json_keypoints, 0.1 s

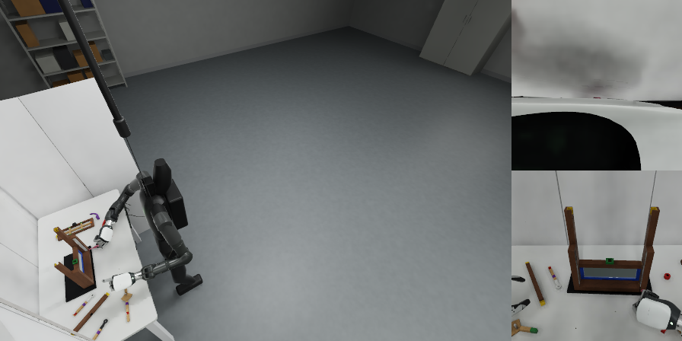R 471 -119 24, 70 -1 -72, 3 100 1, 14, tips -57 135 171, -53 172 165, -41 122 106, -58 127 97, -85 124 93. L 403 265 170, 66 -61 -44, 69 25 68, 51, tips -5 116 188, -5 188 182, 5 124 115, 24 130 113, 45 130 116. Camera -29 1224 1692, -37 -59 -72, -84 53 0
{"right": {"points": [387.9, -116.9, 110.6, 470.9, -135.8, 24.3, 471.9, -101.6, 24.6], "thumb": [-57.4, 135.1, 171.2], "index": [-52.5, 172.2, 165.1], "middle": [-40.7, 121.9, 105.7], "ring": [-58.5, 127.2, 97.2], "little": [-85.2, 123.8, 92.6]}, "left": {"points": [324.5, 338.3, 222.4, 427.9, 273.6, 194.3, 378.9, 255.5, 145.9], "thumb": [-4.8, 116.1, 188.3], "index": [-5.4, 187.9, 181.6], "middle": [4.7, 123.7, 114.6], "ring": [23.5, 129.6, 112.7], "little": [44.6, 130.3, 116.5]}}

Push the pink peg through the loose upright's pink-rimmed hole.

{"right": {"points": [387.5, -114.0, 109.2, 470.7, -124.9, 22.8, 471.1, -104.9, 23.0], "thumb": [-57.5, 134.8, 171.3], "index": [-52.5, 171.9, 165.1]}, "left": {"points": [324.5, 338.2, 222.3, 427.4, 273.4, 193.6, 379.4, 255.6, 146.2], "thumb": [-4.7, 115.3, 188.4], "index": [-5.4, 188.6, 181.6]}}
